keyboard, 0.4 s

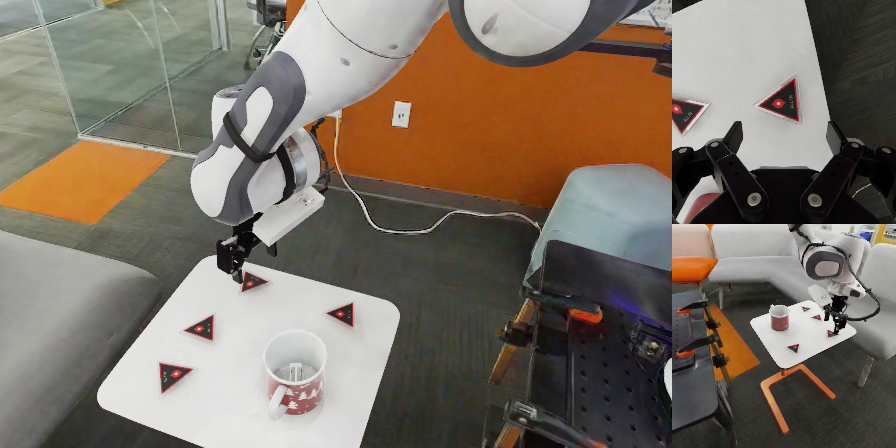R -121 580 600, 0 100 0, 58 0 82, 87. Camera 632, 3 61 79, 100 -5 0

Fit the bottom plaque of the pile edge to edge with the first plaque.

> d42 f1 s16 e16
